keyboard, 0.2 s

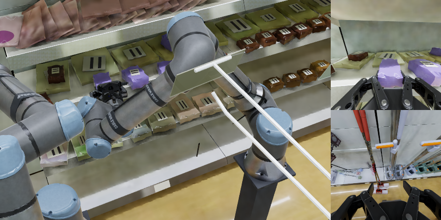R -202 752 278, 19 87 -45, -92 0 -39, 87. L -241 1046 1238, -33 21 92, 94 0 34, 64. Camera 1080, 0 69 73, 100 0 0

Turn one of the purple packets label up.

L> a1 r13 w5 i2 q2 j1 x40
